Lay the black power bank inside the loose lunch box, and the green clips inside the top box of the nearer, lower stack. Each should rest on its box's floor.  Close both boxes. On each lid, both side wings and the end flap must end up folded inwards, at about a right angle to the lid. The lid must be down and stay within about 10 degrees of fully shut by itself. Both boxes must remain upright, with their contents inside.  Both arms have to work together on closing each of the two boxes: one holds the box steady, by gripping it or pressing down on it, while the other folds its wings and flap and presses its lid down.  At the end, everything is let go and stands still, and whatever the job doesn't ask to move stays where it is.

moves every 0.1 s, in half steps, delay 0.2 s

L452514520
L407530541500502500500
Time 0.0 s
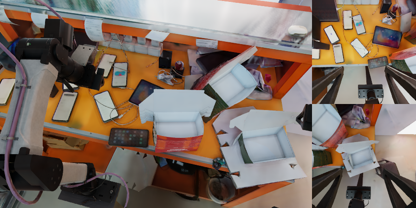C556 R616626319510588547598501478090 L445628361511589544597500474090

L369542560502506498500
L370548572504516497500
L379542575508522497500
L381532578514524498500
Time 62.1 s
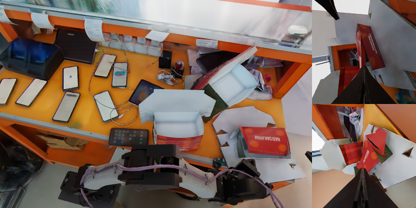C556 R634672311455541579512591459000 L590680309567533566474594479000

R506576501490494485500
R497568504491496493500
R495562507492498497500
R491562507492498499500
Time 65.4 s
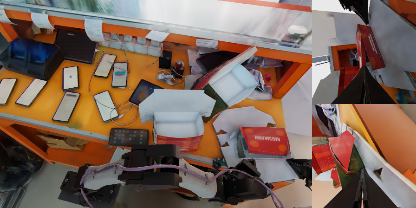C556 R632697315456554572525584452000 L590679309567533566474594479000

R502488514
R503486510
R505486505506502497500
R504484503506502497500
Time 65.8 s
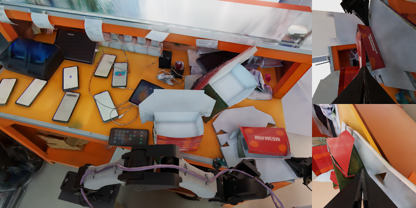C556 R632698317456555571525584451000 L590679309567533566474594479000

R504484503506502497500
R504484503
R505484505506502497500
R505486505
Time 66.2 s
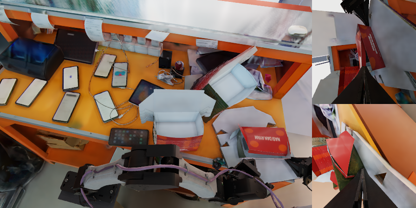C556 R632697317457555571525584451000 L590679309567533566474594479000

R503490504
R500496502
hold
hold
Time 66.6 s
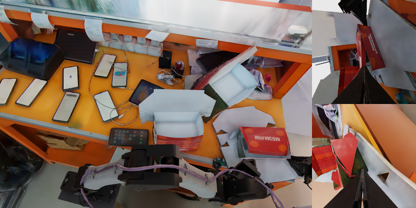C556 R632696317458554573525584453000 L590679309567533566474594479000

hold
R499488496502500502500
R497476494506500503500
R493460493511498507500
R493450493515498508500
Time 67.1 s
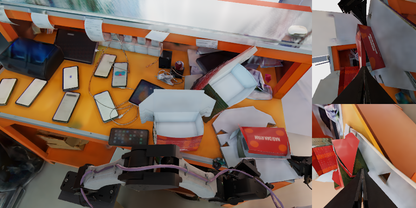C556 R632695317457553573525585453000 L590679309567533566474594479000

R488438498520498512500
R484426504522498515500
R483428508522498515500
R485434512518498514500
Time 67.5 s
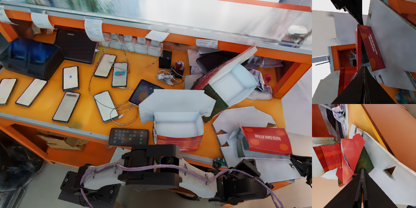C556 R631689316456547577523588459000 L590679309567533566474594479000

R485442512516498512500
R489448511513498510500
R493462509511498507500
R497474506506498503500
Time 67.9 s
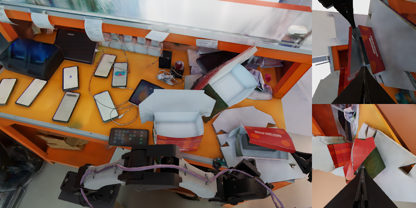C556 R630681317454538580517592466000 L590679309567533566474594479000

R497484504
R499488504
R499490504
R501492504
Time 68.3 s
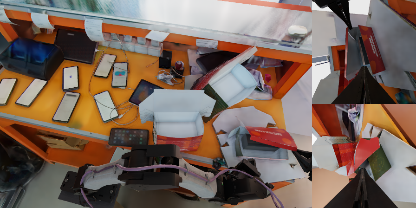C556 R629679318454536581516593468000 L590679309567533566474594479000

R501492504
R502494502
hold
hold
